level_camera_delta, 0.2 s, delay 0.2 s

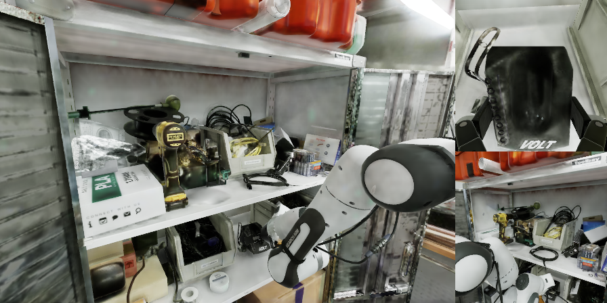R 120 536 799, -34 64 69, 90 0 44, 85. Camera 275, 0 22 98, 100 -1 0

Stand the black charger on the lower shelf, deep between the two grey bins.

R485510535504501502460
